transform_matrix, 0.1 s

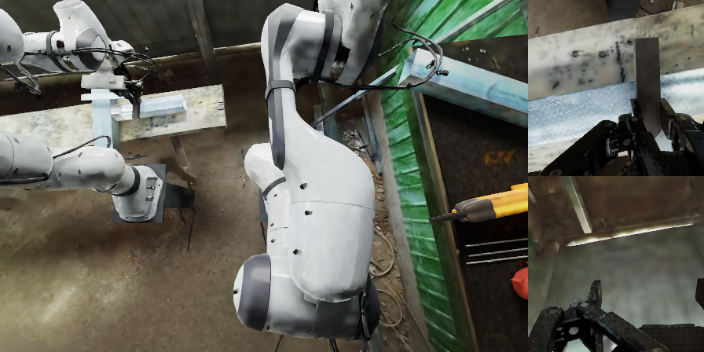R 347 -352 407, 49 0 -87, 3 100 2, 88. L 316 288 90, -32 -1 -95, 2 100 -2, 22. Camera -113 -212 948, 14 0 -99, -1 -100 0
right matrix: -0.873 0.030 0.487 0.347 0.036 0.999 0.004 -0.352 -0.487 0.022 -0.873 0.407; gripper: 0.088
left matrix: -0.948 0.023 -0.317 0.316 0.026 1.000 -0.007 0.288 0.316 -0.015 -0.949 0.090; gripper: 0.022

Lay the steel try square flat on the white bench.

left matrix: -0.932 -0.065 -0.355 0.299 -0.056 0.998 -0.036 0.249 0.357 -0.014 -0.934 0.091; gripper: 0.000
